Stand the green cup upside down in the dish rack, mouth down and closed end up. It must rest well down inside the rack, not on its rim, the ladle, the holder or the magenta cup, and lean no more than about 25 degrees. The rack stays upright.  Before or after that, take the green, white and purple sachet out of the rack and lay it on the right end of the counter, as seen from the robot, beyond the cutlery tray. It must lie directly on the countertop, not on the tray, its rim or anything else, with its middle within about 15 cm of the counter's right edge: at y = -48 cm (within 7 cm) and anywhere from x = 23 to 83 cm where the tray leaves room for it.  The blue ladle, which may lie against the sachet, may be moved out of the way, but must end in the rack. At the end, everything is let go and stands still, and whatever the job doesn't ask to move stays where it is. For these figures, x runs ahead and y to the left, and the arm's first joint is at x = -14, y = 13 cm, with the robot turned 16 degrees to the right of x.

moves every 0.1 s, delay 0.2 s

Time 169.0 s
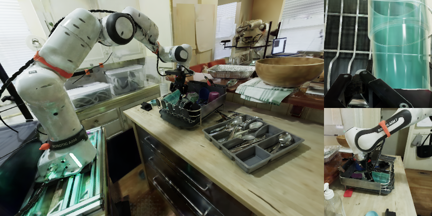C526 R515588461471592473433500574070e451480403

R497500499
R497500500
R497500499
R497500500
R497500500
R497500500
R498484500501500501490
R498469500503498500490
R498446501508496497490
R499427502511495495490
R499421502517493492490
R496424500520492491460
R489440496521491490460
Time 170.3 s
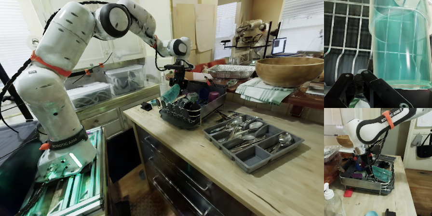C526 R517573462476595480429497571060e447471399

R488453496522490489460
R488462496523490489460
R489465497523489488466
R490468497523489488476
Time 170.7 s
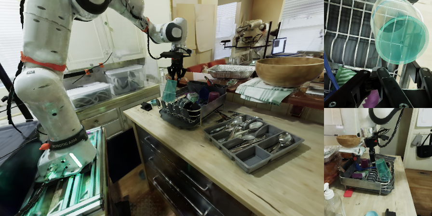C526 R515557461486599498422490562023e436455388

R491470498523489487485
R492475498523489487495
R493478499523489487500
R495484499523489486500
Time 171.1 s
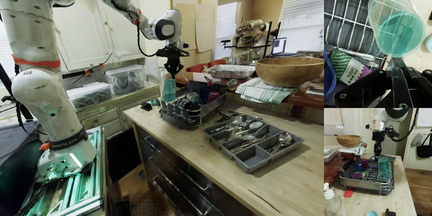C526 R513550459495598520415486550000e426446378

R496488500523489486500
R497491500522489486500
R498492501522489485500
R499492502522489485500
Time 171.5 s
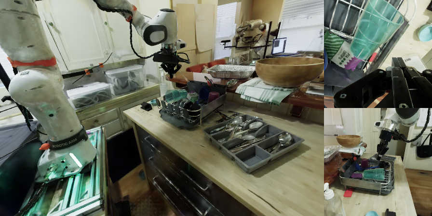C526 R510548458501592540409484538000e418442372

R500491502522490485500
R501491503521489485500
R503490503521489485500
R503489504521489485500
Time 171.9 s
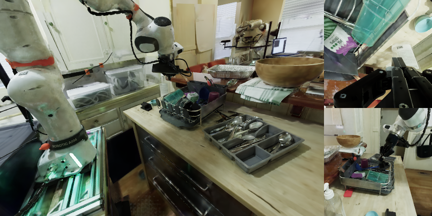C526 R507550456506577563404488524000e414440369

R502488506523488486500
R504486507517491489500
R507485508511494493500
R509484511506496495500
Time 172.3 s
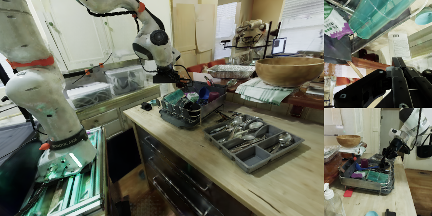C526 R505552454509563577401497514000e414440368

R508483514505497497500
R508483514504498498500
R508484513504498498500
R509485511503498498500
